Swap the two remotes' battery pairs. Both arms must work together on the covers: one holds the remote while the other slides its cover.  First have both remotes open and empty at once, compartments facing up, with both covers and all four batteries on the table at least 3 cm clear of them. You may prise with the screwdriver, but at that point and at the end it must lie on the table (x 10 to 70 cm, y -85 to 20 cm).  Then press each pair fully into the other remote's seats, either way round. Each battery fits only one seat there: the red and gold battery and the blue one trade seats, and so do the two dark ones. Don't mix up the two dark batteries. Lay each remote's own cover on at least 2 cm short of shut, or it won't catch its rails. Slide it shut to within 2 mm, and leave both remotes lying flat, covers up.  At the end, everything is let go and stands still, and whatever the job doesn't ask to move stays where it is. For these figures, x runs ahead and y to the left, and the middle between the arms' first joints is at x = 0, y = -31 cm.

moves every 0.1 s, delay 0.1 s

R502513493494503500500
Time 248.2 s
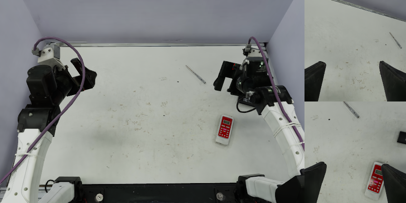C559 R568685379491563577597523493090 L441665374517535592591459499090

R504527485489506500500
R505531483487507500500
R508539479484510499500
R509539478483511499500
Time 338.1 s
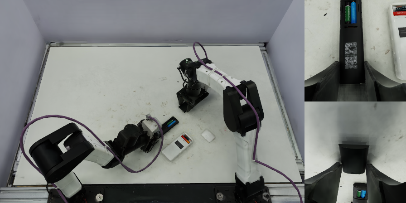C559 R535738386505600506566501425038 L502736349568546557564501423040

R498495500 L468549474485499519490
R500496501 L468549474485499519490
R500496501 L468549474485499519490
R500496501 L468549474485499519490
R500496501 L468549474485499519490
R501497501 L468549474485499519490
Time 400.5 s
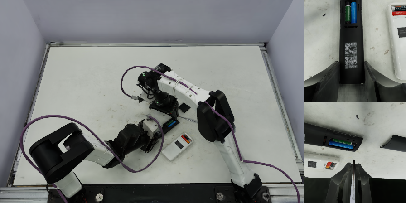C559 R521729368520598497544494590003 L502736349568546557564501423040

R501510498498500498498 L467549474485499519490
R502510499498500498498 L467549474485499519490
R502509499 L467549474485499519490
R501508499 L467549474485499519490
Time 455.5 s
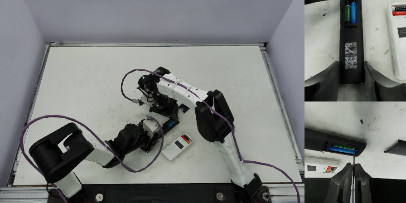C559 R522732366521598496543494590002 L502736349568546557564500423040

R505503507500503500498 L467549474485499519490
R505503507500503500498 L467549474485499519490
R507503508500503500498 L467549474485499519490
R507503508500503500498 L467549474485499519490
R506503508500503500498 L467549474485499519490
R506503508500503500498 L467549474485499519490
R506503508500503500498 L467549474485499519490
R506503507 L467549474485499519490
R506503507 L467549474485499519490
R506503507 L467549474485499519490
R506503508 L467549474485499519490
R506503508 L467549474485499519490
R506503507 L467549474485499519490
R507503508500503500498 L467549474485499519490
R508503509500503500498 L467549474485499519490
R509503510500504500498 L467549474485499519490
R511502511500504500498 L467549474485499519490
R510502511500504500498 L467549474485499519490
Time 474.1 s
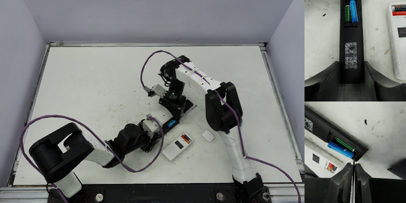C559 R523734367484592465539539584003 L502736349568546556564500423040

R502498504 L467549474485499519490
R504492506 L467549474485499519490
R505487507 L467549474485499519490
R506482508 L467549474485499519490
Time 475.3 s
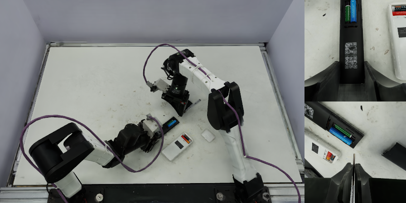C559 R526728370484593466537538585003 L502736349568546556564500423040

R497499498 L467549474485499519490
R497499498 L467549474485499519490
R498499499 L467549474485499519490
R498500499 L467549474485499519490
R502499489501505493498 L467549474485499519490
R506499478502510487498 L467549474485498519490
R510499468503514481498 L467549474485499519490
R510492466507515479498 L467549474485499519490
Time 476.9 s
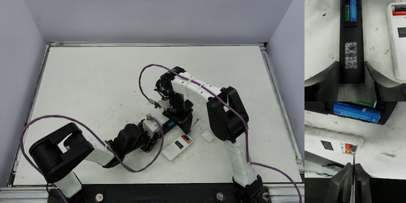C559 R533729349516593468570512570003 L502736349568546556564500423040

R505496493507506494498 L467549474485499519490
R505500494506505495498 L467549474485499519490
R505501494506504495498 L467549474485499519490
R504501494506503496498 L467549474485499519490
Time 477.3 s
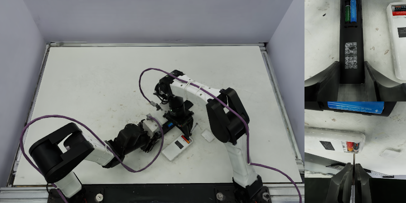C559 R533729347520593469574507567003 L502736349568546556564500423040

R504501495506503496498 L467549474485499519490
R503498497506502497498 L467549474485499519490
R503496499505501499498 L467549474485498519490
R502495500505500500498 L467549474485499519490
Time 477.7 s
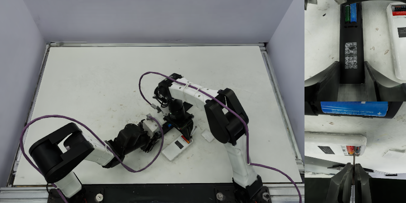C559 R534731346522593469576504565003 L502736349568546556564500423040

R503494500505500500498 L467549474485499519490
R503494499505500500498 L467549474485499519490
R503494499504500499498 L467549474485499519490
R502493500504500500498 L467549474485499519490
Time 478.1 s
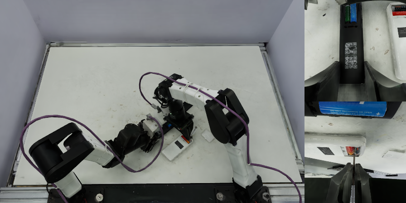C559 R534731346522593470576502565003 L502736349568546556564500423040

R500496501 L467549474485499519490
L467549474485499519490
L467549474485499519490
R501502499 L467549474485499519490
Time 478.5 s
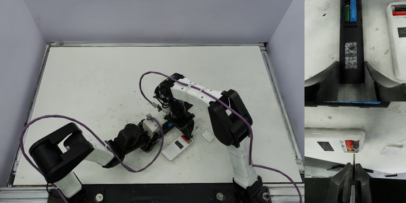C559 R534729346522594474576500565003 L502736349568546556564500423040

L467549474485499519490
L467549474485499519490
L467549474485499519490
L467549474485499519490
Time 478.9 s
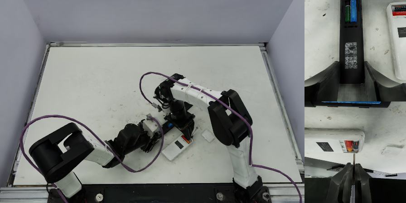C559 R535730346522594474576500565003 L502736349568546556564500423040

R502502499 L467549474485499519490
R504503497499500499498 L467549474485498519490
R504502497 L467549474485499519490
R503500499 L467549474485499519490
L467549474485499519490
L467549474485499519490
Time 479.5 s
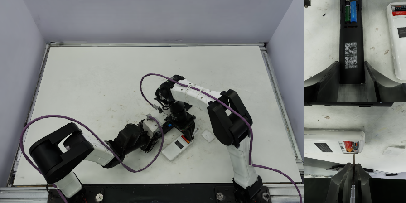C559 R536730345523593473576500565003 L502736349568546556564500423040

L467549474485499519490
L467549474485499519490
L467549474485499519490
L467549474485499519490
R501499501 L467549474485499519490
L467549474485499519490
L467549474485499519490
L467549474485499519490
L467549474485499519490
L467549474485499519490
L467549474485499519490
L467549474485499519490
L467549474485499519490
L467549474485499519490
R501503500499500499498 L467549474485499519490
R502506499498500499498 L467549474485499519490
R502507499497500498498 L467549474485499519490
R502507499497500498498 L467549474485499519490
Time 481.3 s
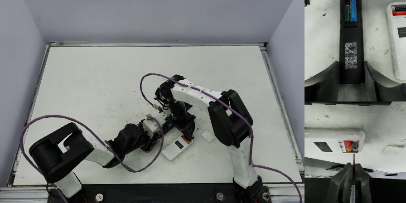C559 R536730345523593473576500565003 L502736349568546556564500423040

R501506499 L467549474485499519490
R501506499 L467549474485499519490
R502506499 L467549474485499519490
R501506499 L467549474485499519490
R501506499 L467549474485499519490
R501503500 L467549474485499519490
L467549474485499519490
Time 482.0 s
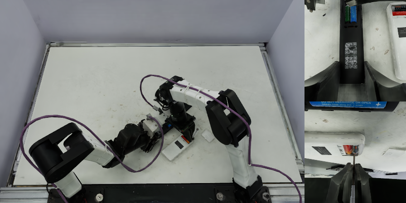C559 R536732344525592471576500565003 L502736349568546556564500423040

L467549474485499519490
L467549474485499519490
L467549474485499519490
L467549474485499519490
L467549474485499519490
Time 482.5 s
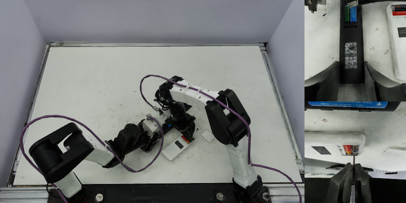C559 R536732344525592470576500565003 L502736349568546556564500423040

L467549474485499519490
L467549474485499519490
L467549474485499519490
L467549474485499519490
R493510507504500503498 L467549474485499519490
R487520514507500506498 L467549474485499519490
R482529521510500508498 L467549474485499519490
R478534525512500510498 L467549474485499519490
R475539529513500511498 L467549474485499519490
R475539529513500511498 L467549474485499519490
R472542533515500513498 L467549474485499519490
R470545536516500514498 L467549474485499519490
R467548538517500515498 L467549474485499519490
R466549540518500515498 L467549474485499519490
R465551541519500516498 L467549474485499519490
R465551541519500516498 L467549474485499519490
R465551541519500516498 L467549474485499519490
R465551541519500516498 L467549474485499519490
R465551541519500516498 L467549474485499519490
R465551541519500516498 L467549474485499519490
R465551541519500516498 L467549474485499519490
R465551541519500516498 L467549474485499519490
R465551541519500516498 L467549474485499519490
R465551541519500516498 L467549474485499519490
R465550541519500516498 L467549474485499519490
R465551541519500516498 L467549474485499519490
R465551541519500516498 L467549474485499519490
R465551541519500516498 L467549474485499519490
R500500500500500500498 L467549474485498519490
L467549474485499519490
R499500501 L467549474485499519490
R498502502 L467549474485499519490
R498502502 L467549474485499519490
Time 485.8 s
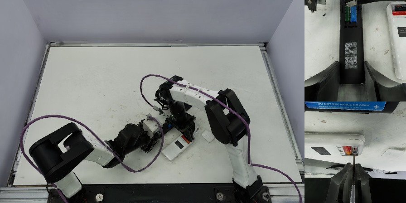C559 R536732344525592470576500565003 L502736349568546556564500423040

R498495502 L467549474485499519490
R498488502 L467549474485499519490
R498480502 L467549474485499519490
R501474499 L467549474485499519490
R508474506505503503498 L467549474485499519490
R514475514512506507498 L467549474485499519490
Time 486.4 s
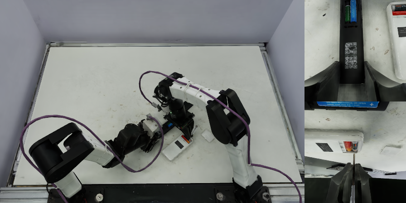C559 R535729347524593472576500565003 L502736349568546556564500423040

R518475523518508511498 L467549474485499519490
R519475528524509513498 L467549474485499519490
R516479531526508514498 L467549474485499519490
R514485533526507513498 L467549474485499519490
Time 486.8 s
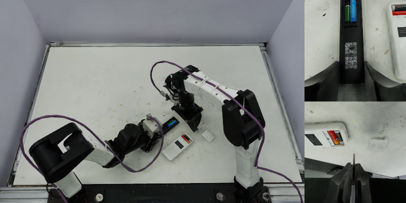C559 R540723353513598484582499558003 L502736349568546556564500423040

R513491535526507513498 L467549474485499519490
R512493537527508512498 L467549474485499519490
R512494538528508512498 L467549474485499519490
R510492539530509512498 L467549474485499519490
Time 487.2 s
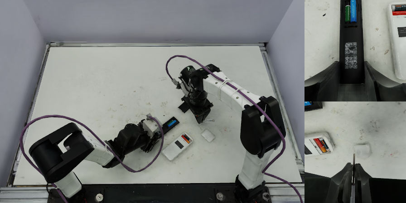C559 R546721362500600506588497548003 L502736349568546556564500423040

R510492542531509512498 L467549474485499519490
R510492543532509512498 L467549474485499519490
R509493546533510512498 L467549474485499519490
R509493546533510511498 L467549474485499519490
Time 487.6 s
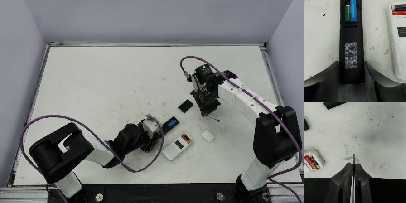C559 R551721369493596526592496540003 L502736349568546556564500423040

R508492548534510511498 L467549474485499519490
R508490550535511511498 L467549474485499519490
R509489550536512511498 L467549474485499519490
R510486551537512512498 L467549474485499519490
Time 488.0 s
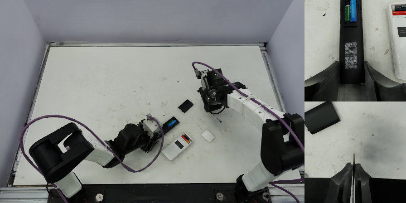C559 R556725378489587548595495531003 L502736349568546556564500423040

R510484552538512512498 L467549474485499519490
R510481553539513512498 L467549474485499519490
R510479553539513511498 L467549474485499519490
R510478553540513511498 L467549474485499519490
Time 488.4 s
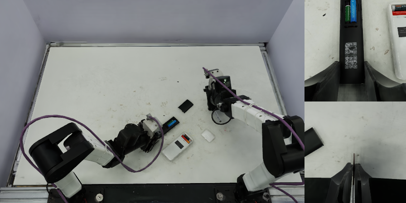C559 R561728388490569571598495519003 L502736349568546556564500423040

R507488544533511509498 L467549474485499519490
R505496534526508508498 L467549474485499519490
R501496525521506507498 L467549474485499519490
R500488520518504506498 L467549474485499519490
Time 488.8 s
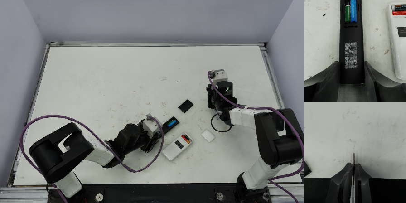C559 R563733397493555583599497511003 L502736349568546556564500423040

R499487515515504505498 L467549474485499519490
R499488512513503505498 L467549474485499519490
R500494508510503504498 L467549474485499519490
R500498505508503504498 L467549474485499519490
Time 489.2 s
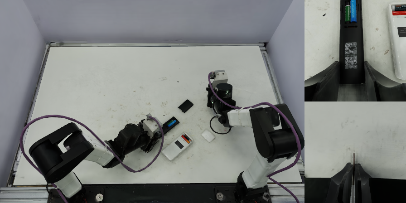C559 R563734399493549587599497510003 L502736349568546556564500423040

R500498504507503504498 L467549474485499519490
R500497505508503504498 L467549474485499519490
R500497505508503504498 L467549474485499519490
R500495504507502503498 L467549474485499519490
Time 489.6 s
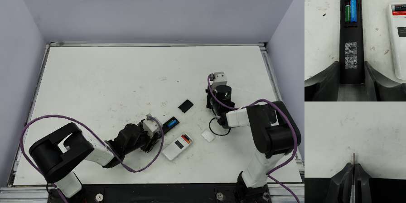C559 R563736399493549587599497510003 L502736349568546556564500423040

R500494502506502503498 L467549474485499519490
R501494501505502503498 L467549474485499519490
R501494500505502503498 L467549474485499519490
R501494500505502503498 L467549474485499519490
R500494500505502503498 L467549474485499519490
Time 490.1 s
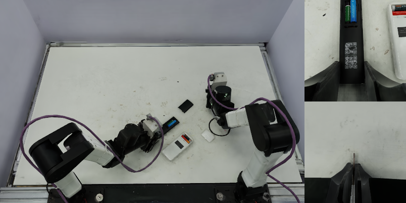C559 R563736400493547588600498509003 L502736349568546556564500423040

R500494501504502503498 L467549474485499519490
R500494502503502502498 L467549474485499519490
R500495503503501501498 L467549474485499519490
R500495502 L467549474485499519490
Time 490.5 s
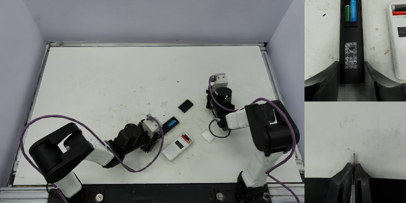C559 R563736400493545589600500508003 L502736349568546556564500423040

R500496502 L467549474485499519490
R500498501 L467549474485499519490
R499498501 L467549474485499519490
L467549474485499519490
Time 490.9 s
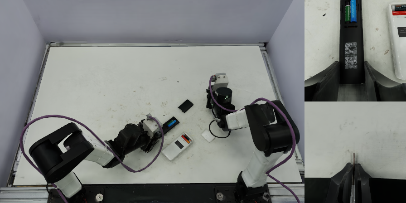C559 R563735400493543590600500507003 L502736349568546556564500423040

L467549474485499519490
L467549474485499519490
R500502500499500500498 L467549474485499519490
R500505499 L467549474485499519490
R500506499498500500498 L467549474485499519490
R500506499 L467549474485499519490
R500506499 L467549474485499519490
R500505499 L467549474485499519490
R500505499 L467549474485499519490
R500504499498500500528 L467549474485499519490
R500503499499500500528 L467549474485499519490
R500502500499500500524 L467549474485499519490
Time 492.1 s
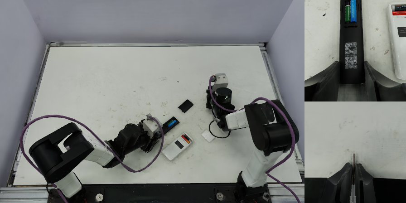C559 R563736400494544590600500507028 L502736349568546556564500423040

L467549474485499519490
L467549474485499519490
L467549474485499519490
L467549474485499519490
L467549474485499519490
L467549474485499519490
L467549474485499519490
L467549474485499519490
L467549474485499519490
L467549474485499519490
L467549474485499519490
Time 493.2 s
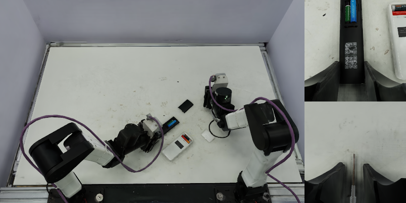C559 R563736400494544589600500507029 L502736349568546556564500423040

L467549474485499519490
L467549474485499519490
L467549474485499519490
L467549474485499519490
L467549474485499519490
L467549474485499519490
L467549474485499519490
L467549474485499519490
L467549474485499519490
L467549474485499519490
L467549474485499519490
L467549474485499519490
L467549474485499519490
L467549474485499519490
L467549474485499519490
L467549474485499519490
R500492499 L467549474485499519490
R500484499 L467549474485499519490
R500476499 L467549474485499519490
R500468499 L467549474485499519490
R488468495497496499510 L467549474485499519490
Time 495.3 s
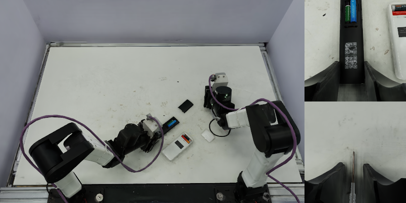C559 R564736398494550587600499507029 L502736349568546556564500423040

R477468492493492498510 L467549474485499519490
R466472488489488498518 L467549474485499519490
R460478482486485497511 L467549474485499519490
R458484476483484496511 L467549474485499519490
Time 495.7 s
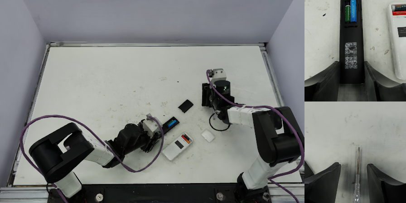C559 R558731396491560579599498513049 L502736349568546556564500423040

R460488473482484495500 L467549474485499519490
R460487473482484494500 L467549474485499519490
R461486473482484494500 L467549474485499519490
R462488473482484494500 L467549474485499519490
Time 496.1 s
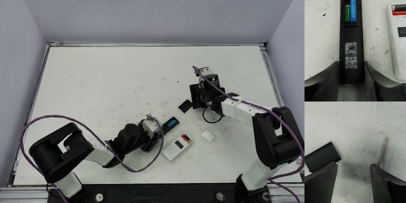C559 R549729389486574566597497525053 L502736349568546556564500423040

R463494471481483493500 L467549474485499519490
R464499469479483491500 L467549474485499519490
R464499468479483491500 L467549474485499519490
R464496469480483491500 L467549474485499519490
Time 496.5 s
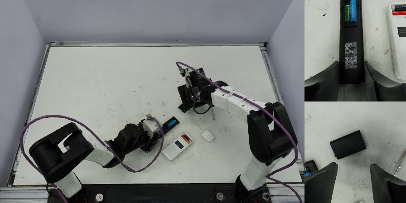C559 R536728382484588545592497539053 L502736349568546556564500423040

R465495468480484491500 L467549474485499519490
R466494468480484490500 L467549474485499519490
R466495468480484490500 L467549474485499519490
R477496473485487493500 L467549474485499519490
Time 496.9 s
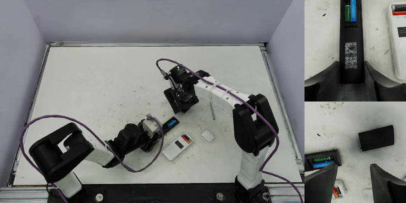C559 R525727376488596525586497551053 L502736349568546556564500423040

R481496474486488493500 L467549474485499519490
R484496476488489494500 L467549474485499519490
R479494481490489495500 L467549474485499519490
R481496483492490497500 L467549474485499519490
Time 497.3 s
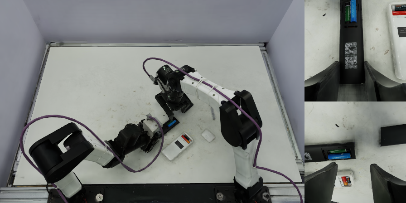C559 R521728371494599512582498557053 L502736349568546556564500423040

R487500485494492498500 L467549474485499519490
R492502490497494500500 L467549474485499519490
R494503495499495501500 L467549474485499519490
R492505497500495502500 L467549474485499519490
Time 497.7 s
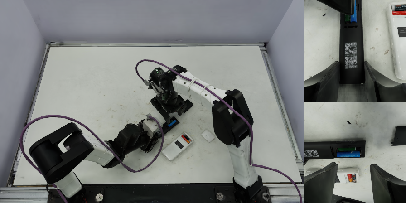C559 R519729367498600505580499560053 L502736349568546556564500423040

R492507497500495502500 L467549474485499519490
R491509496500495502500 L467549474485499519490
R491510496500495502500 L467549474485499519490
R492508496500495502500 L467549474485499519490
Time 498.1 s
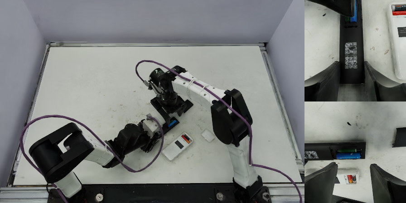C559 R519730367498600504580499560053 L502736349568546556564500423040

R492506496500495502500 L467549474485499519490
R491503497501495502500 L467549474485499519490
R492503496501495502500 L467549474485499519490
R492502497501495502500 L467549474485499519490
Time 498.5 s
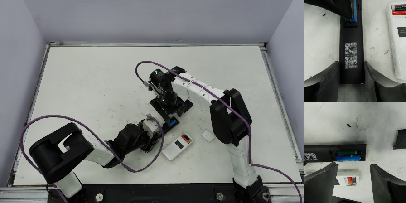C559 R519731367498600504580499560053 L502736349568546556564500423040

R492502497501495502500 L467549474485499519490
R493501497501495502500 L467549474485499519490
R495500498501497502500 L467549474485499519490
R498499499 L467549474485499519490
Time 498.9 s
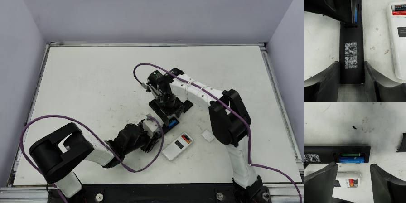C559 R517733366497600504577500564053 L502736349568546556564500423040

R499497501 L467549474485499519490
R499496502 L467549474485499519490
R500496501 L467549474485499519490
R500496501 L467549474485499519490
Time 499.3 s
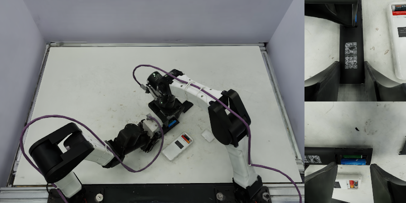C559 R517733366497600504577500564053 L502736349568546556564500423040

R500496501 L467549474485499519490
R500496501 L467549474485499519490
R500496501 L467549474485499519490
R500496501 L467549474485499519490
R500496501 L467549474485499519490
R500496501 L467549474485499519490
R500496501 L467549474485499519490
R500497500 L467549474485499519490
L467549474485499519490
L467549474485499519490
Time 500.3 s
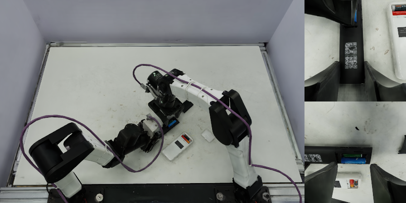C559 R517732366496600505577500564053 L502736349568546556564500423040

L467549474485499519490
L467549474485499519490
R501501498 L467549474485499519490
R502502497499500499500 L467549474485499519490
R503502497 L467549474485499519490
R503502497 L467549474485499519490
R503502497 L467549474485499519490
R502502497 L467549474485499519490
R502502497 L467549474485499519490
R502502497 L467549474485499519490
R502502498 L467549474485499519490
R501501499 L467549474485499519490
L467549474485499519490
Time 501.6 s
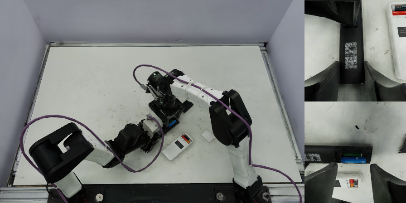C559 R517732366497600504577500564053 L502736349568546556564500423040

L467549474485499519490
L467549474485499519490
R500503500 L467549474485499519490
R501506499499500499500 L467549474485499519490
R501509499498500498500 L467549474485499519490
R501509499 L467549474485499519490
R501511499497500498500 L467549474485499519490
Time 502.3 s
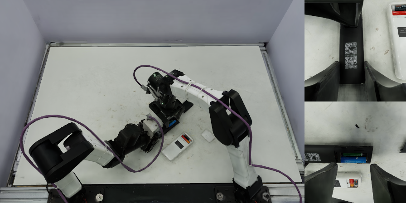C559 R518733365497600504577500564053 L502736349568546556564500423040

R501514499497500498500 L467549474485499519490
R501513499497500498500 L467549474485499519490
R501513499497500498500 L467549474485499519490
R501513499497500498500 L467549474485499519490
R501513498497500498500 L467549474485499519490
R501513498497500498500 L467549474485499519490
R501513498497500498500 L467549474485499519490
R501513498497500498500 L467549474485499519490
R501512499497500498500 L467549474485499519490
R500506499 L467549474485499519490
L467549474485499519490
